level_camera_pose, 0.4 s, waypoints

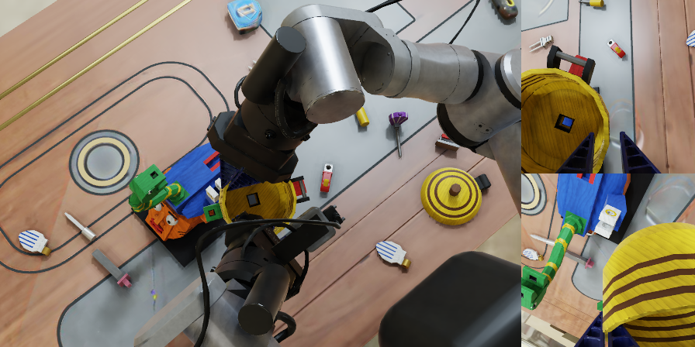R -46 956 330, -38 92 -12, 85 29 -43, 5. L 24 974 264, 26 76 60, 61 36 -71, 23. Camera 1201, 0 94 34, 100 0 0
R489739333462592488585529457005 L506744316526576560561536429023

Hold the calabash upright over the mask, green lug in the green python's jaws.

R489739333462592488585529457000 L507746318526576560561536429022
